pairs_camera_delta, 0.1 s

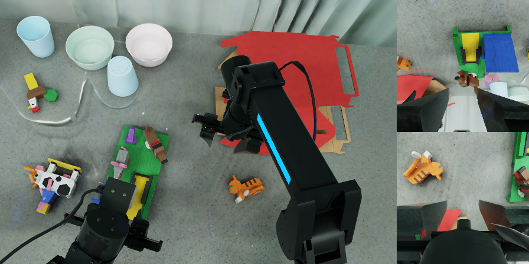R 56 33 822, -21 48 85, -96 -29 -8, 54. L -133 150 699, 17 -27 95, -95 -29 9, 38. Camera 853, 8 -40 -91

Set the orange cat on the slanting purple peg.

R: position x=+35 y=+24 z=+1 rotation rx=-10.4 ry=+1.8 rz=+16.4 grip=+1 | L: position x=+25 y=-50 z=-12 rotation rx=-7.4 ry=+10.3 rz=+4.1 grip=+5
